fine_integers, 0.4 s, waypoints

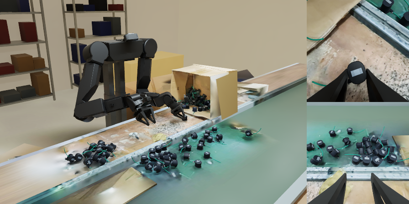R 466 -165 126, 85 0 -53, 0 -100 1, 41. L 385 187 30, 49 42 -76, 67 -74 2, 30. Camera 1408 -997 700, -70 63 -34, 67 74 0
46591,-16521,12632,27467,49,15153,4140,38495,18695,2970,-25614,-10018,-9487,3021

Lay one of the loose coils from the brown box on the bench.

46589,-16518,12624,27471,50,15150,4217,38715,18549,2175,-25621,-9668,-9396,2415
